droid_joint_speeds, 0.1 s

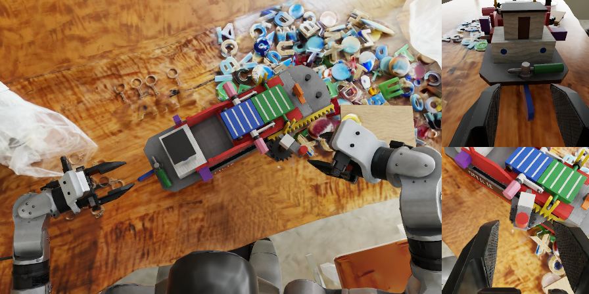R joints -144 -99 108 -1 71 44 70, 268 -164 198, 32 67 -68, 91 -42 1, 44. L joints 15 66 35 -15 -59 16 -70, 226 187 106, 44 -87 -21, -89 -45 -2, 40. Camera 117 -2 846, 23 1 -97, 4 -100 0

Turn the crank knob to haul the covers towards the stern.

[0.09, -0.01, 0.02, -0.10, 0.10, -0.06, -0.16, 0.56, 0.00, 0.00, 0.00, 0.00, 0.00, 0.00, 0.00, 0.51]
